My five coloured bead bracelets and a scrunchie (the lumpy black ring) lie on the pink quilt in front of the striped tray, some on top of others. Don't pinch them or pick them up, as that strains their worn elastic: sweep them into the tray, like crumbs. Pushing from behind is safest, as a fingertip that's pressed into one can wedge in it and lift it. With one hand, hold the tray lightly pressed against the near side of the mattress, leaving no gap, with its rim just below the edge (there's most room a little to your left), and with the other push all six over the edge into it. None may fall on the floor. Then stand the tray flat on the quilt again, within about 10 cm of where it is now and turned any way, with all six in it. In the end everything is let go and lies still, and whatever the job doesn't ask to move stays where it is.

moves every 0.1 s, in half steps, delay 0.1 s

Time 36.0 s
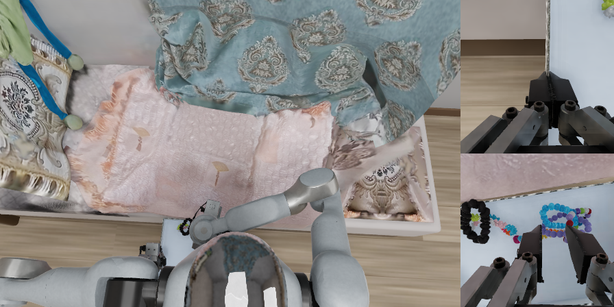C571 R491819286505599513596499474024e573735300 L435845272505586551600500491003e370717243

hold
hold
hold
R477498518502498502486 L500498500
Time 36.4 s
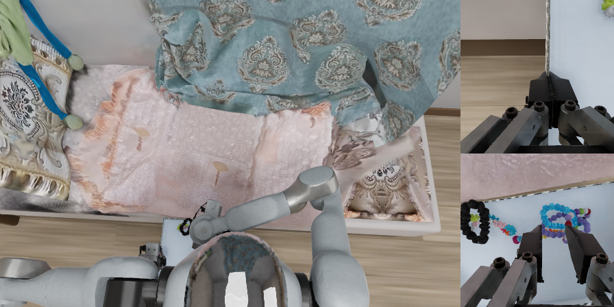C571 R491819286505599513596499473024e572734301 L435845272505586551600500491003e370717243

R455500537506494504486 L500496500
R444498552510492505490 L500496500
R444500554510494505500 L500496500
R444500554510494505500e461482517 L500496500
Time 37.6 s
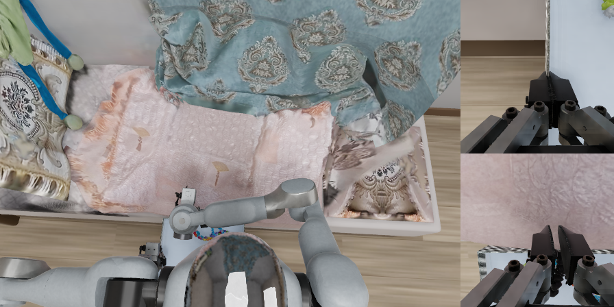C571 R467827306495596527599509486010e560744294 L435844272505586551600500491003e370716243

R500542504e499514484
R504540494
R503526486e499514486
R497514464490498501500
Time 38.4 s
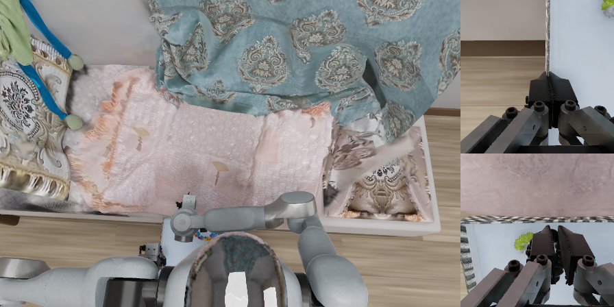C571 R465836294493599512599509486010e560751287 L435844272505586551600500491003e370716243

R499474484492500501500
R500452502e502476528
R497446508e503470536
R499456508
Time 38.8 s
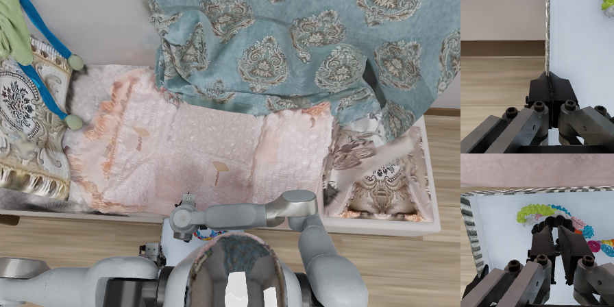C571 R465830290492600505599508485010e560750288 L435844272505586551600500491003e370716243

R500474502
R498476502
R500478504e500470532
R498478504e501464536
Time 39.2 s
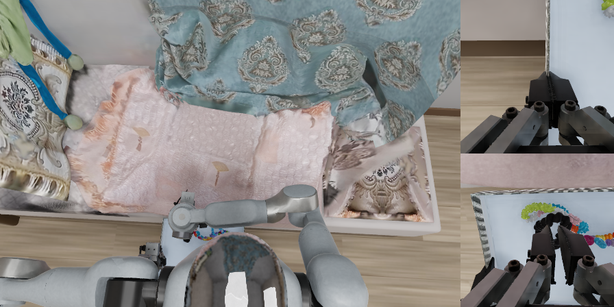C571 R465824290492600505599508486010e560747291 L435844272505586551600500491003e370716243

R503482508
R502484502
R502486502e501476520
R500484504e501478520
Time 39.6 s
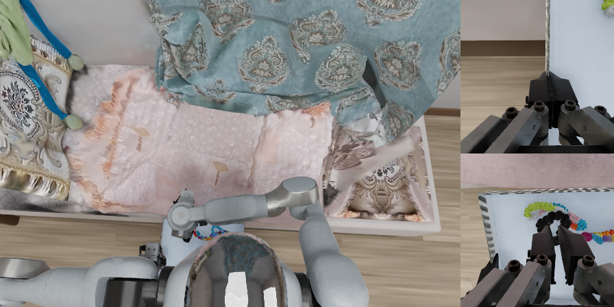C571 R465821291492600505599508486010e560742296 L435844272505586551600500491003e370716243

R500488504e501484514
R500494500e501490510
Re501490508
Re501492508
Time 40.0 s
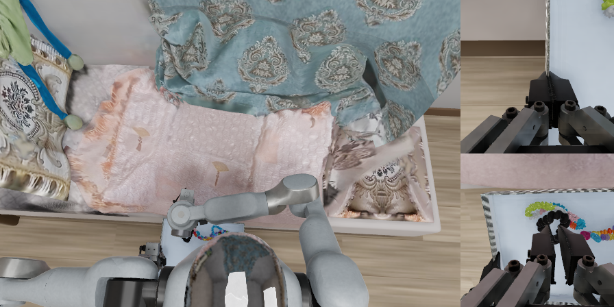C571 R465819291492600505599509486010e560740298 L435844272505586551600500491003e370716243

Re500492506
Re500492506
R509478517 L497500486
R521456535 L496500474
R528442548 L496502474500502500498
R529442546e533436544 L497500484502502502498
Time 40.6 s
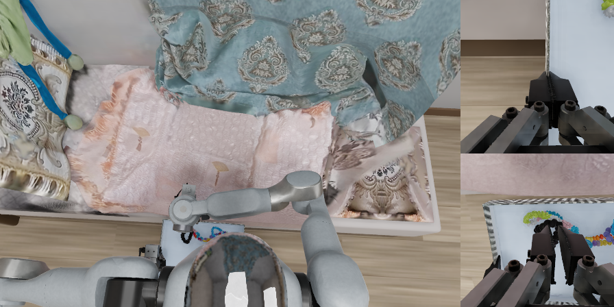C571 R468814295493600505599508486010e563737300 L435843270505585552600500491003e370716243

R527442544e532426548 L498498494506500502498
R521462537 L502502494
R526468530 L501492492506500500498
R536460531500498500500e540448523 L500478494514500499498
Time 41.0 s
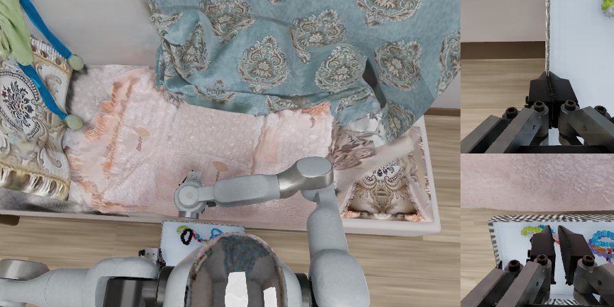C571 R472804302492600505599508486010e568727307 L435842270505583556600500491003e370717242

R535460538e538442525 L499480490512500497498
R536470531506496500500 L499472492514500499498
R544480523504494500500 L498458500520500499498e498494474
R546484519504494498500 L501454512512500499498e493478482
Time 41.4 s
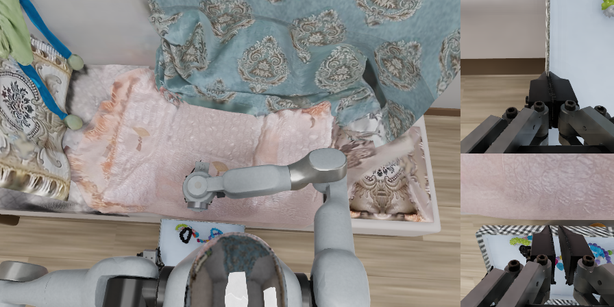C571 R480798308492599506599509488010e575718310 L435836271506575566600500491003e370716241

R541486517506496498500e536464505 L499452534504500502498
R529488510e527466506 L505456542
R533494510504496500500 L511466545
R537496509504496500500 L510472555
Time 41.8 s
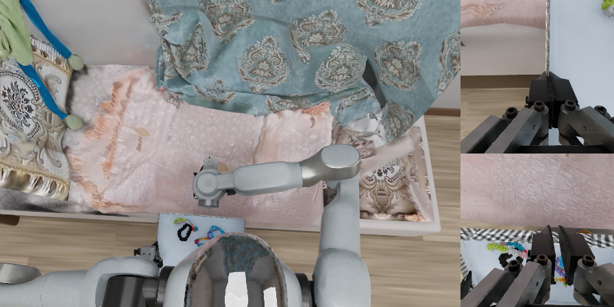C571 R487795311493599509599508491010e582713310 L435827277506572569600501490003e368711240

R537496509504496498500 L509470562500500498498
R533496508 L511480561498502498498
R533496510504496500500e530472498 L511490567496502500498
R537496509506496500500e530466498 L512490577
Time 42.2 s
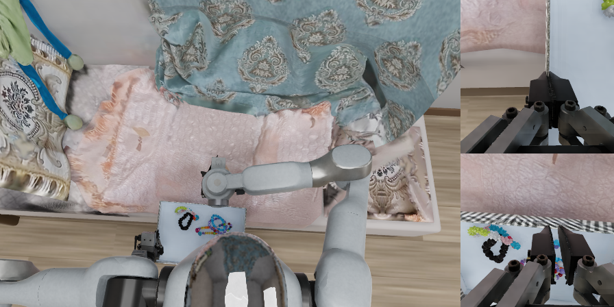C571 R493794312493599511599508493010e588710309 L436823288506574567599501490003e367707243

R524498504 L510492549500502500498
R524498504502496498500 L508494548498502500498
R529496508502496498500 L506498558494502500498
R537496511504496498500 L510490581e502506500
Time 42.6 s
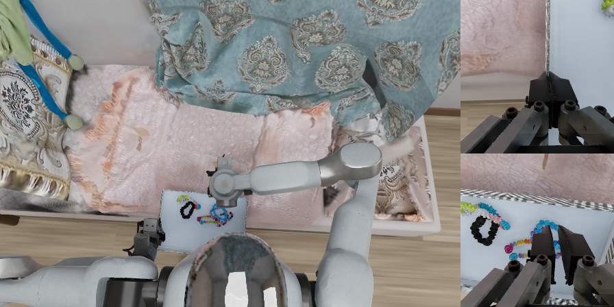C571 R499793313493599513600507496010e592706309 L437823299507576565599501489003e367706244

R523498506 L508492550e502506494
R522498504502498500500e518476497 L507498544498502500498
R529498506504496500500e524472494 L506504554494502500498
R539496509504496498500 L508492582498502500498
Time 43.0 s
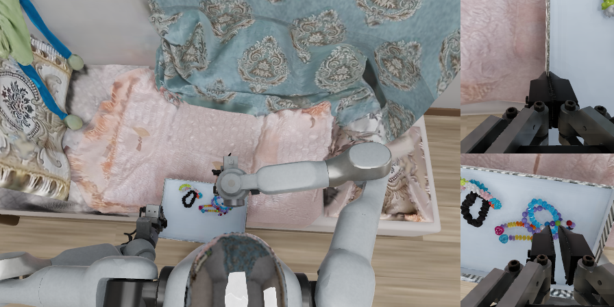C571 R504793315493599515600507499010e597703308 L439822310508577563599501487003e367708245

R524498504 L506494552
R523498506504498500500 L506496550
R529498508504496500500 L506502558496500500498
R537496507504496498500 L506494580498502500498
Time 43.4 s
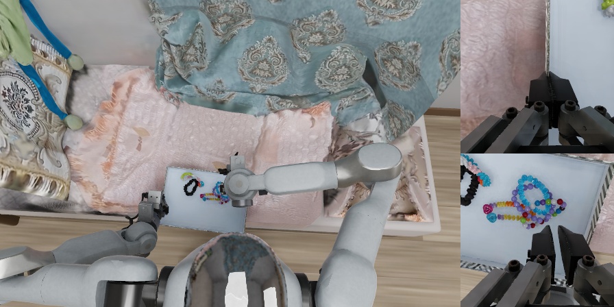C571 R509792316493598517600507501010e602700306 L441821322508578562599501486003e368711247

R523496506e516480495 L502494554
R520498503502496500500e516480495 L504498550
R531496506504496498500 L508502558496500500498
R539496509504496498500 L508494580496502500498
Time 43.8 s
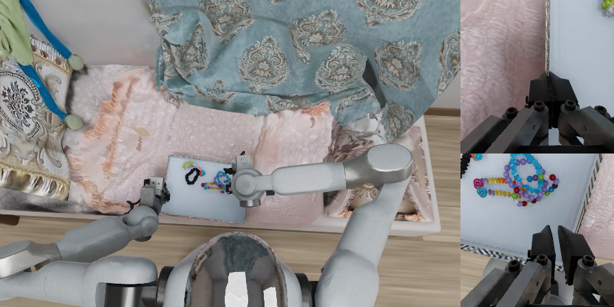C571 R514791317494598519600506503010e606696304 L442821333509579560599501485003e370715250

R522498504 L500494552e510526505
R525498506502498500500 L500496550e512530505
R529496506504496498500 L506504556496500500498
R537496509 L508496576496500500498
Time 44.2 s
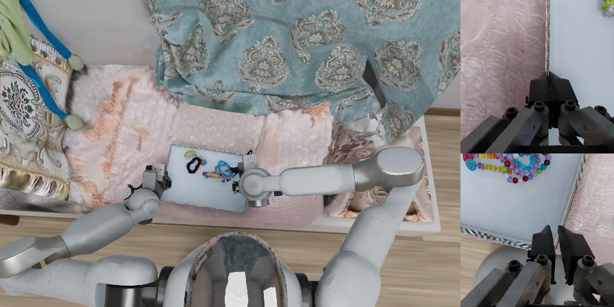C571 R519791319494598521600505506010e611694301 L443820345509580559599501483003e373720253

R522498504 L500494554
R523498506504498500500 L502496550498500500498
R529496506504494500500 L506502558
R536498505502496498500 L508494578498502500498
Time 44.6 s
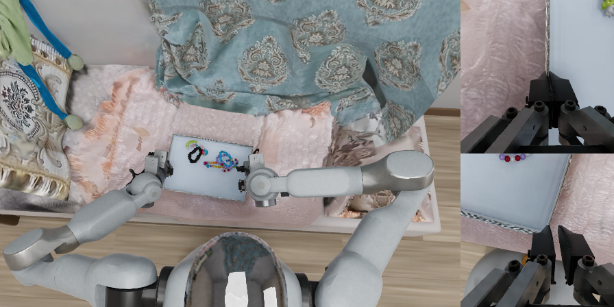C571 R525790320494597523600504508010e615692297 L445819356509582557598501482003e376726258

R523498506 L500498550
R522498504504498500500 L500498550
R529496506504496500500 L506502560496500500498
R536496505502496498500e528484474 L508496576496500500498
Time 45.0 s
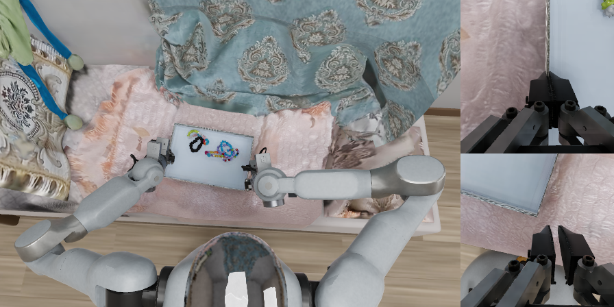C571 R530789321494597525599503510010e619691294 L446819368510583556598502481003e380730264

R523498506 L500496550e513494543
R525498506504498500500 L500498550496500500498e512486547
R531496506504496500500 L502502560494502500498
R536496505504496498500 L506496578
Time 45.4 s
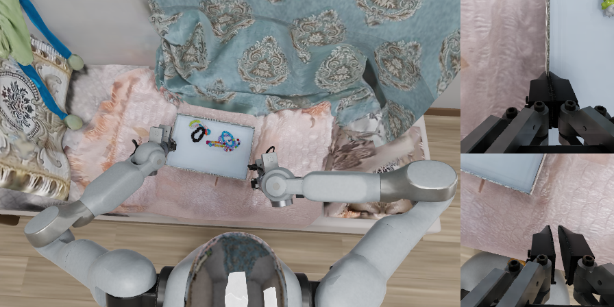C571 R535789322494596527599503513010e624689289 L448818379510584553598501479003e384730274

R522498504 L497500546
R524498504502498498500 L499506544496500500498e518482547
R533496508502496500500 L506510558494502500498e527478562
R537496507504496500500 L503500574498502502498
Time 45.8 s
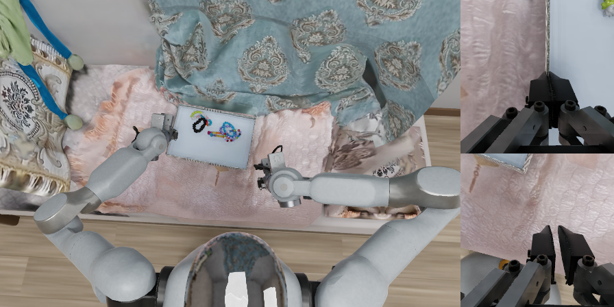C571 R540788324494596529599502515010e628687285 L449818390511585552598501479003e389730283

R535496507 L496520552
R530498504502496498500 L494538531
R529498508 L497540520e520488531
R522498502502498498500e516506473 L497530518e514482531
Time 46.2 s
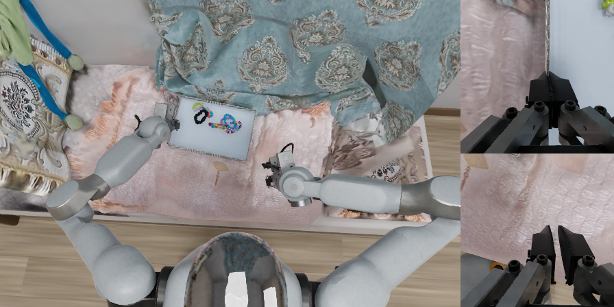C571 R546787325494595531598501518010e632686278 L450822400511585551597501478003e395730291

R516498503e512508479 L495514514
R514498503502498500500 L498514506
R514498505 L502516504
R516498505 L502516502e507486518
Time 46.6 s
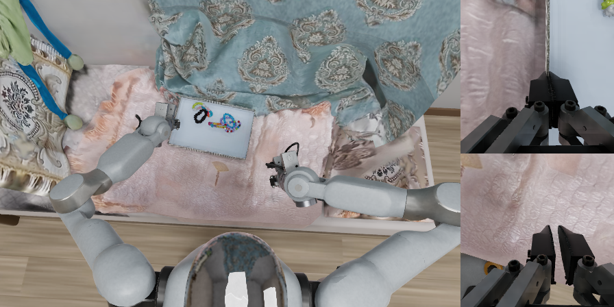C571 R550787326494595532598500519010e634686274 L449825403510585551598502478003e397728294

R516498505502498500500 L500516500e505482518
R518498505 L498512502
R518500503502498498500 L500512504
R512498501 L502510502
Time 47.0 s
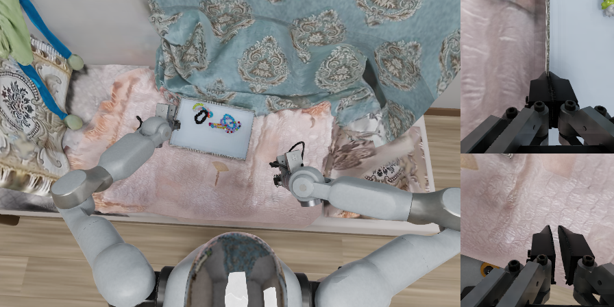C571 R553786327494594533598500520010e636686271 L449828403510585551598502478003e398726297

R508500499 L500508500
L498506498e503492508
L500504498e503492508
hold
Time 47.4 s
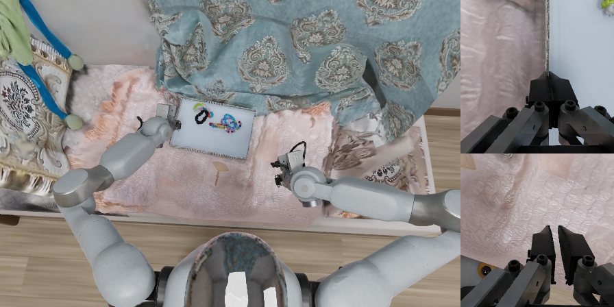C571 R553786327494594533598499521010e637685270 L450829403510585551597501478002e399726297

hold
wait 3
L498502500498500500528
L498502500498500500528
L500502500500500500522
